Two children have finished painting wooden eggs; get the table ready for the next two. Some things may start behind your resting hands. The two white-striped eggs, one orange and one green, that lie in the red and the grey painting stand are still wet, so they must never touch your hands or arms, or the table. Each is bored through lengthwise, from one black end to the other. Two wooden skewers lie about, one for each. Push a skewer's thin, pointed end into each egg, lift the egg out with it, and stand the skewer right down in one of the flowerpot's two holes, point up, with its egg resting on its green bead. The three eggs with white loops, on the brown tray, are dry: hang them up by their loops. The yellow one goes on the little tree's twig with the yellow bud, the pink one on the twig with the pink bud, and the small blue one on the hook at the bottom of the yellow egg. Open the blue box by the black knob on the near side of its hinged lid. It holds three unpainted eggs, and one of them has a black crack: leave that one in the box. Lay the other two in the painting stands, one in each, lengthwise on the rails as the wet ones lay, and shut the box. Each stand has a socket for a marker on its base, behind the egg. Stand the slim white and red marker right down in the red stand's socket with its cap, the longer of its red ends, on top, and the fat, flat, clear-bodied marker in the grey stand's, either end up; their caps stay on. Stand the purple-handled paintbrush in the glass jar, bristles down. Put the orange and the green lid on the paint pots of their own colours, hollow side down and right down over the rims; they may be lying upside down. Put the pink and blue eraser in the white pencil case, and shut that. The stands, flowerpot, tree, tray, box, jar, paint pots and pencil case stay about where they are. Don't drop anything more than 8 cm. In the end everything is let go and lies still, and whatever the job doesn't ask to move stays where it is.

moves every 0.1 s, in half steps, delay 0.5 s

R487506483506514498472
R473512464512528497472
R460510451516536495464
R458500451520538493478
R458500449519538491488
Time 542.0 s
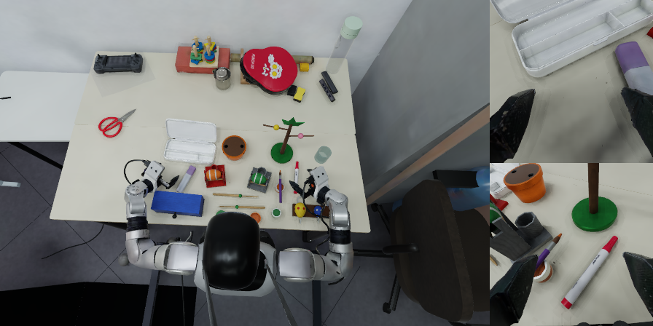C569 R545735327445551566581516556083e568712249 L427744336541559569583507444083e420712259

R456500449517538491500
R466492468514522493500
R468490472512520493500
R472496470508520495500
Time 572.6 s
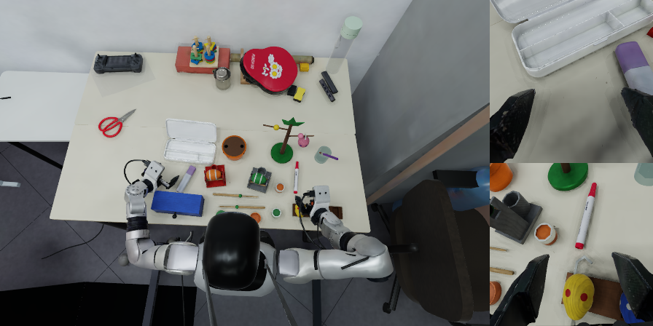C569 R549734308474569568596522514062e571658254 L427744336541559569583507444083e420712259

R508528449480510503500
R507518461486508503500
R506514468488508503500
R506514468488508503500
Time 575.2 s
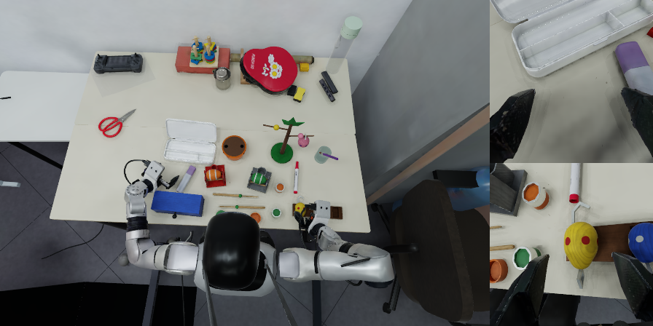C569 R548743296477577559595532496062e572661251 L427744336541559569583507444083e420712259

R498506502498502498460
R496506498498502500460
R492502499498500502460
R496502498498500502462
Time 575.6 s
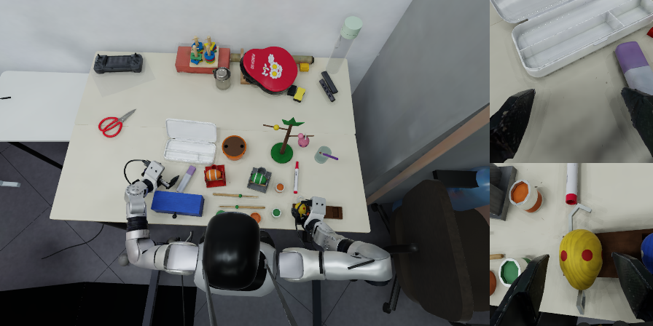C569 R547747299478578558595531495062e576668252 L427744336541559569583507444083e420712259

R496502498498500500462
R496502498498500500462
R498486498
R496472498
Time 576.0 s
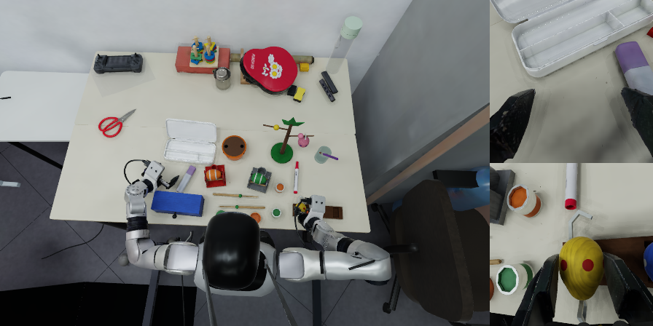C569 R547748301479578559595530494040e576669252 L427744336541559569583507444083e420712259

R496460500
R488454507
R490468505
R490482505
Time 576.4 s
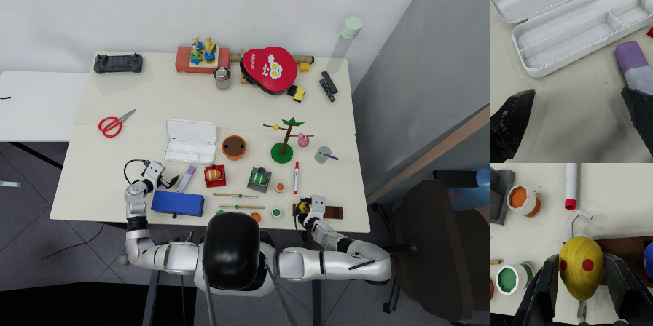C569 R548747300479578558595530494040e575668252 L427744336541559569583507444083e420712259

R490494505
R494496504
R496498502
R496498502
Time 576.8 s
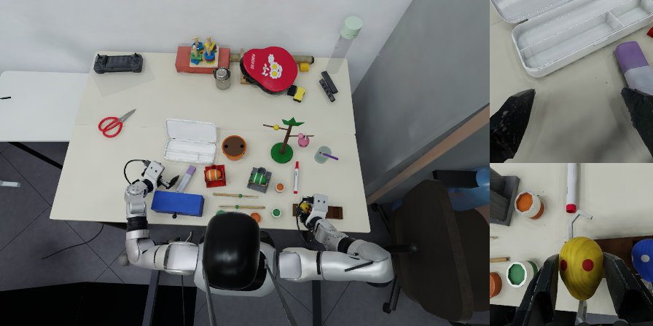C569 R548742300480579558596529493040e573662251 L427744336541559569583507444083e420712259

R496498502
R496498502
R498498502
hold
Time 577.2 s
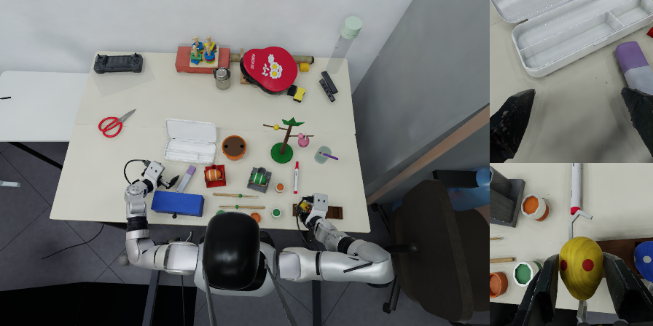C569 R548741300479579558595530494040e573661251 L427744336541559569583507444083e420712259

hold
R497500514504486494490
R492502527507472487490
R491502537511462481490
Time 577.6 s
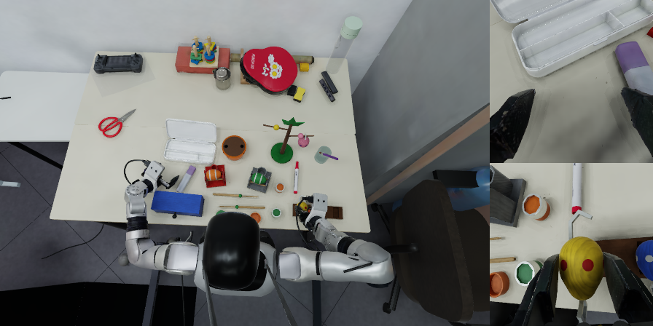C569 R547741300479579558595530494040e573661251 L427744336541559569583507444083e420712259

R495502538510460477490
R495500540510460475490
R495500540510460475490
R495498542510460473490
R493498543512460471490
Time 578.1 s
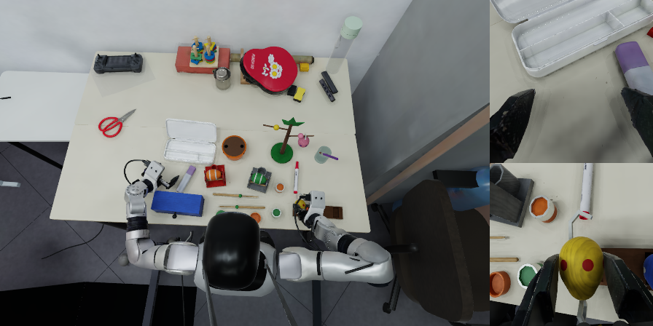C569 R545741303475578558596527506040e574664252 L427744336541559569583507444083e420712259

R493494545512462469490
R493494545512464469490
R493492547510466469490
R493492547510466467490
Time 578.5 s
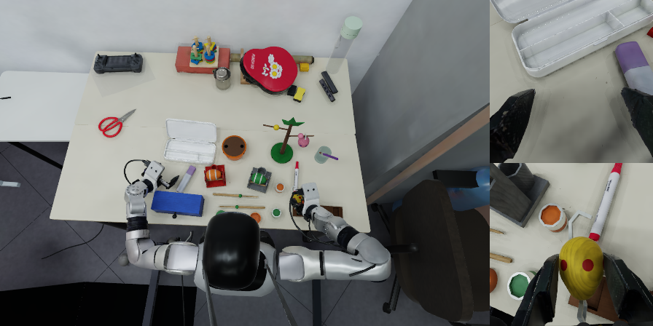C569 R543741309470577556595516527040e576669253 L427744336541559569583508444083e420712259

R493490547510468465490
R491490547510468465490
R491490545510470465490
R491490545510470465490
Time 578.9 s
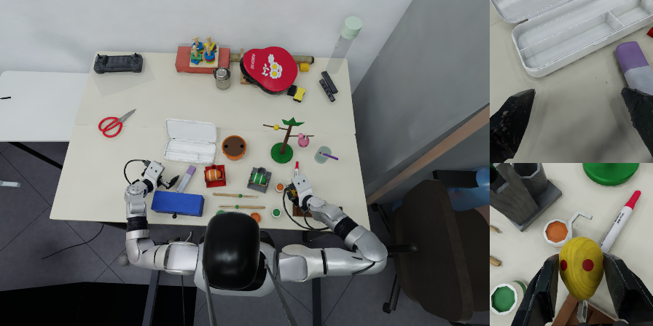C569 R539741317469578554585499552040e577677259 L427744336541559569583508444083e420712259

R491488545509472463490
R489486547509472463490
R487484545507474461490
R485484543507474463490
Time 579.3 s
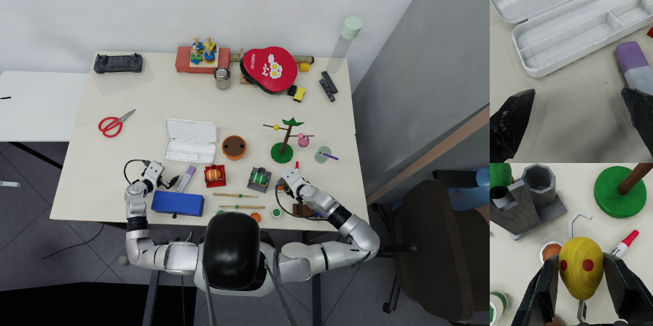C569 R536740324471580552573484567040e576682266 L427744336541559569583508444083e420712259

R485482543507474461490
R485480543509474463490
R483478543509474461490
R485476543507476461490
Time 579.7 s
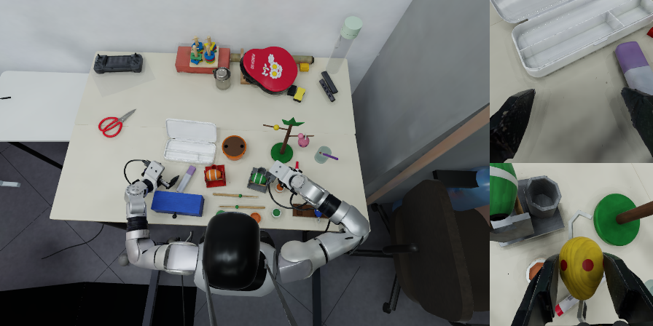C569 R532738330476583550553469579040e572684276 L427744336541559569583508444083e420712259

R479476542507476461490
R481476539507476463490
R479474538507476463490
R479470540507474463490
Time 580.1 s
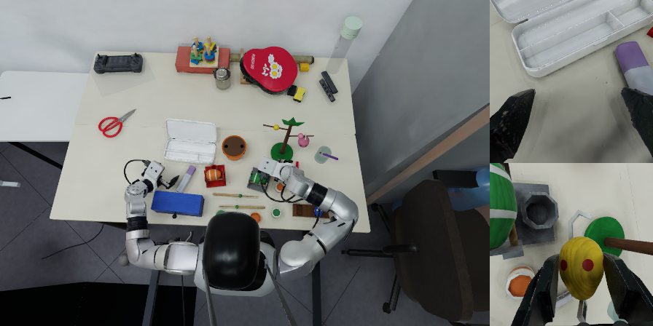C569 R527736336484586548530457585040e565682286 L427744336541559569583508444083e420712259

R475468538507474463490
R477468538509474463490
R477466536510474465490
R479464536510474465490
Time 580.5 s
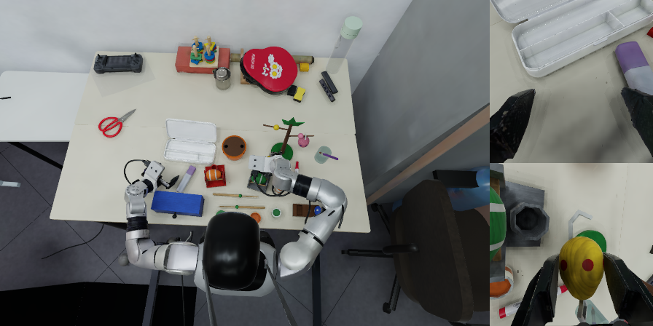C569 R523733341495588548505452588040e556677293 L427744336541559569583508444083e420712259

R481462535509474463490
R478462534509472463490
R480460534509474463490
R482458533509474463490
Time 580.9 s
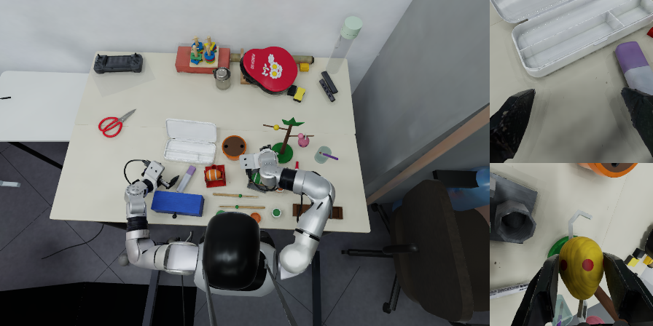C569 R518730346505587549480453586040e547671297 L427744336541559569583508444083e420712259

R484456533509474463490
R488454533511474463490
R488452531511474463490
R488452531511474463490
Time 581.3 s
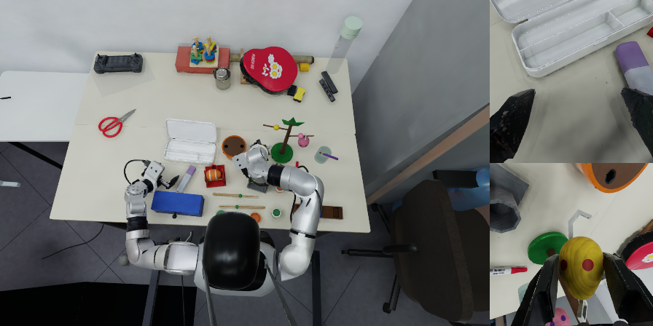C569 R514726350514584552456459580040e538667299 L427744336541559569583508444083e420712259

R492448531513474463490e480488495
R496448530513474463490e484488495
R500444532515474463490
R500442532517474461490
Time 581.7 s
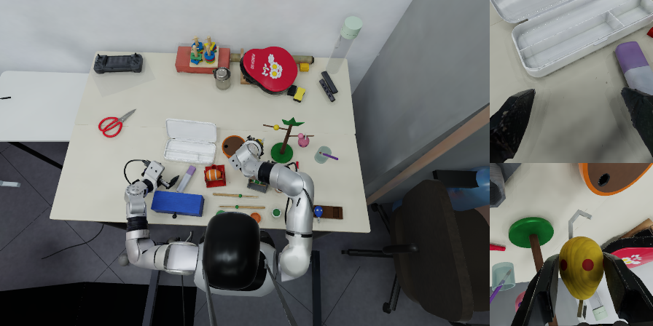C569 R511721353524579557433471568040e530664298 L427744336541559569583508444083e420712259

R504442532517476461490
R508440533519476461490
R514454525514486475490
R517468517511494487490
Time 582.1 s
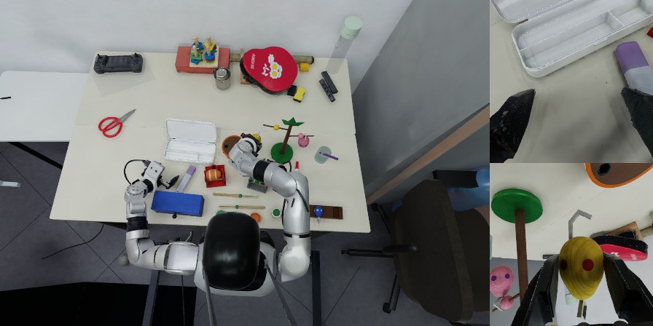C569 R510716356529573562420483557040e527662298 L427744336541559569583508444083e420712259

R517476511510498495490
R519478511510500497490
R513476513510500499490
R505474514510500499490
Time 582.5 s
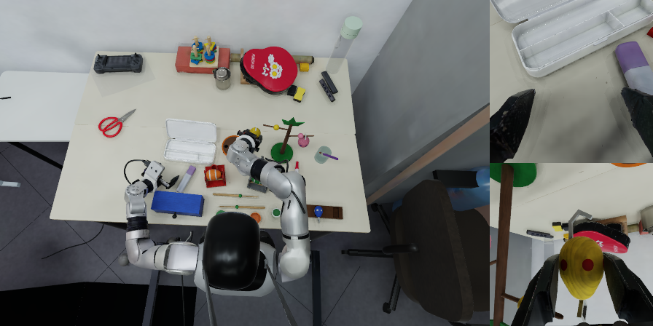C569 R510710360533562571410498543040e525660297 L427744336541559569583508444083e420712259

R501474514510500499490
R501474512510500499490
R501474512510500499490
R501474512510500499490
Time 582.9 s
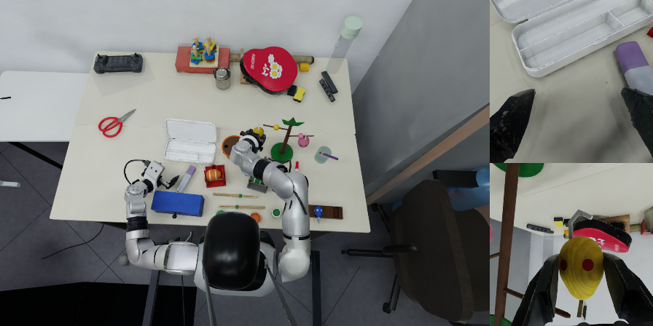C569 R513710360534561572409502542040e526659296 L427744336541559569583508444083e420712259

R503480510508502499490
R503486508
R500490504
R500496502
hold
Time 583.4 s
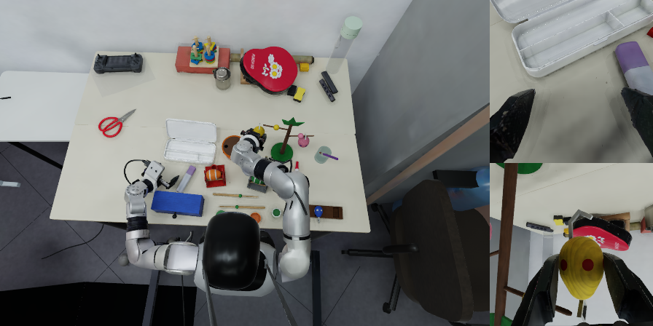C569 R513709361534560573409501541040e527659296 L427744336541559569583508444083e420712259

hold
hold
R508504499
R514506499
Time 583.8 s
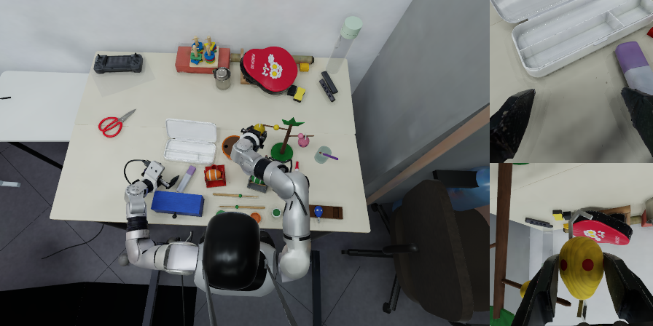C569 R513707362534558574409500542040e527658296 L427744336541559569583508444083e420712259

R520508499
R522508496
R522510496
R522510496
R516508497
R516508497
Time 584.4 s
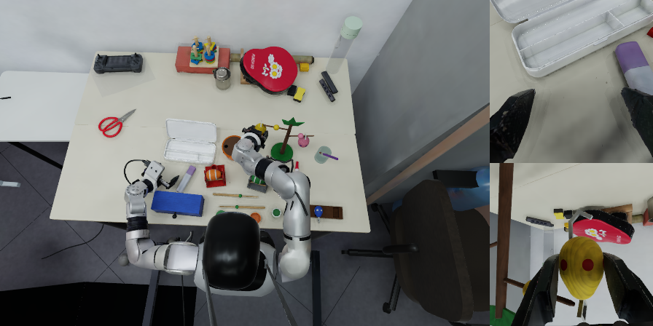C569 R515707362535557574409500542040e528658296 L427744336541559569583508444083e420712259

R516508497
R516508497
R512510497
R506512498
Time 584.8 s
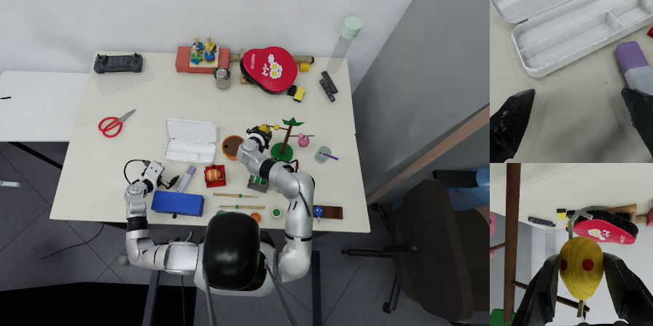C569 R518707362535557574409500542040e530657296 L427744336541559569583508444083e420712259

R504510498
R502508498
R502506498
R502506498
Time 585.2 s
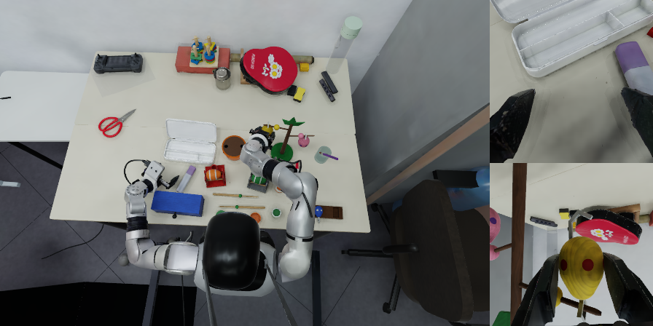C569 R521708362535557574409500542040e531657296 L427744336541559569583508444083e420712259

R502506498
R500506498
R500504498
hold
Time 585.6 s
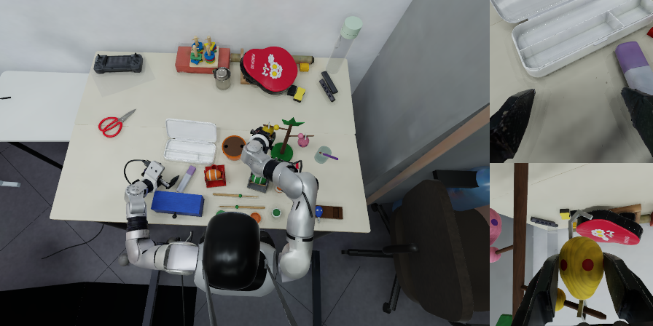C569 R521708362535557575409500542040e532657296 L427744336541559569583508444083e420712259

hold
hold
hold
R500500500502500500524
R500500500502500500524
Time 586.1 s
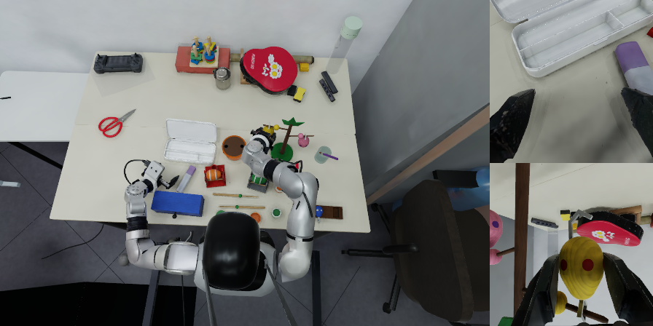C569 R521709362535557574409500542040e532658296 L427744336541559569583508444083e420712259

R500500500502500500520
hold
hold
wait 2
R493488484
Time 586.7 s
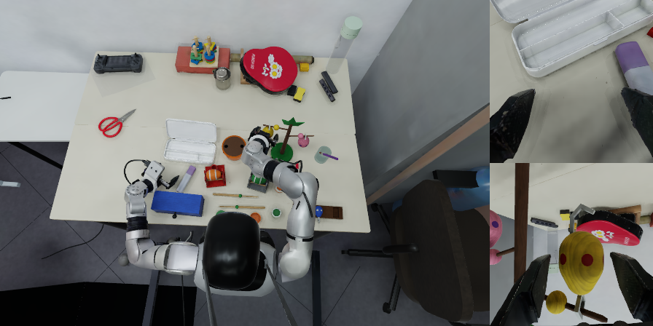C569 R521709362535557575409500542060e532658296 L427744336541559569583508444083e420712259

R486476471
R479468459
R477468456
R500492444482504505500
R523510434467506508500
R539526429457506509493
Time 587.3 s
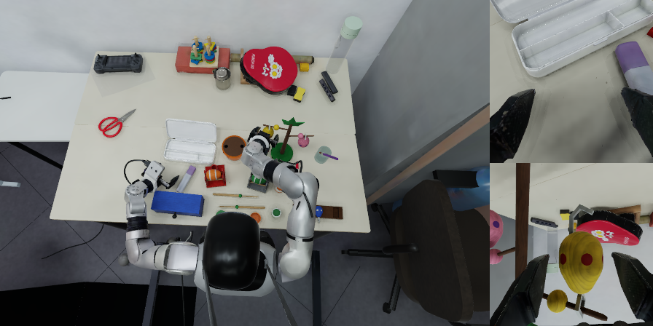C569 R521708360535556575409500542062e532657295 L427744336541559569583508444083e420712259

R537532425457502509493
R524526444468500506495
R526526444470498506493
R532528442468498504494
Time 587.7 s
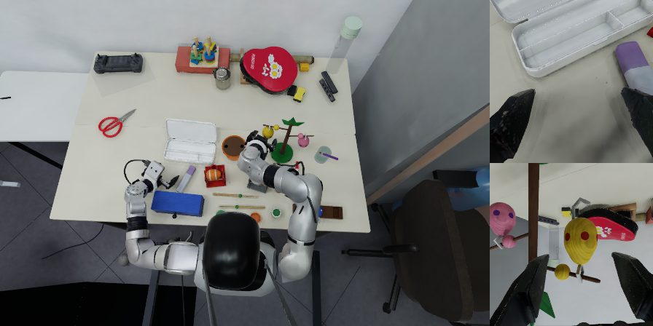C569 R520703353535559573410500543062e534652292 L427744336541559569583508444083e420712259

R536526443468498506500
R536532441468496504500
R540534437468492504500
R542536437468492504500
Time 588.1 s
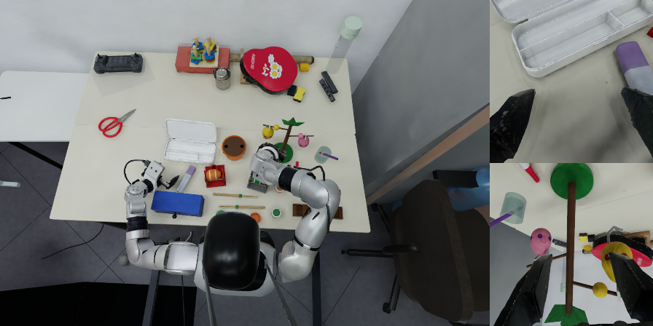C569 R527707343534575557411505546054e543649288 L427744336541559569583508444083e420712259

R542538437468488502500e550520474
R542538439468486500500e546524475
R544538439470484500500
R540536441472482500500
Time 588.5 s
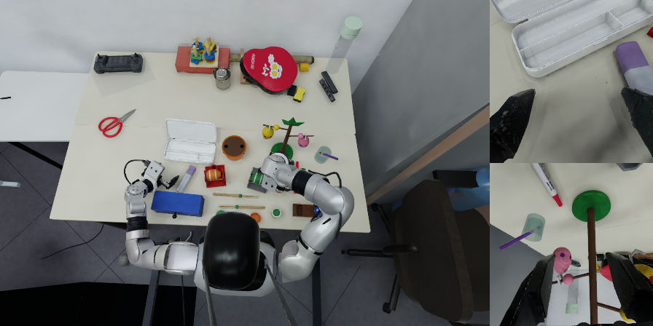C569 R535712334531584544411509545050e551649284 L427744336541559569583508444083e420712259

R546542437470482498500
R544544437470480498500
R544546439470480496500
R546546441471478494500
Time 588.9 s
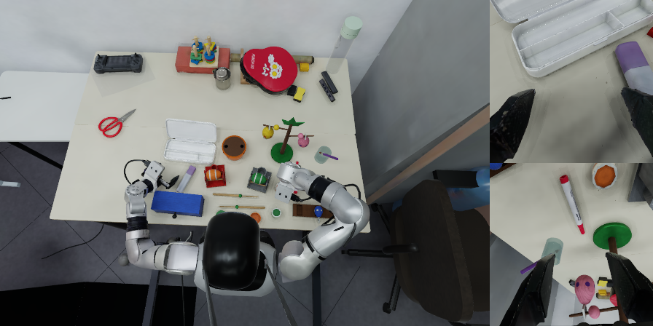C569 R544718323527592530409514540050e560652279 L427744336541559569583508444083e420712259

R542542445473480494500e525532484
R529528460482486497500e521528486
R520520472488486497500
R515514483492484495500
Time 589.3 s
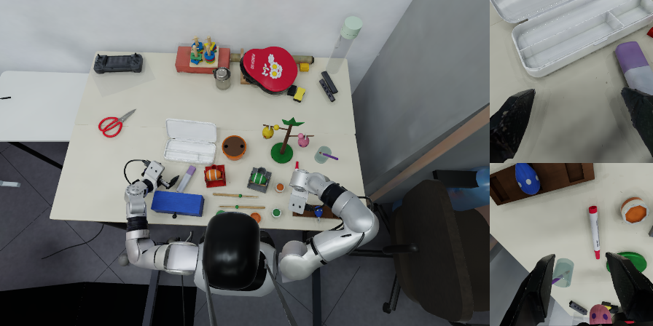C569 R552724313525595517406519530050e566656274 L427744336541559569583508444083e420712259

R516520475490486495500
R514518477490490497500
R511516479490492499500
R509514479490492499500
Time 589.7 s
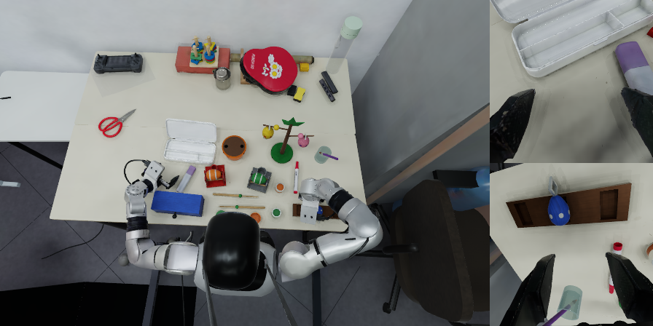C569 R560731305526596506405525520050e570660271 L427744336541559569583508444083e420712259

R509512481492494499500
R507512483494494498500
R505514484492494499500
R503512484492494499500
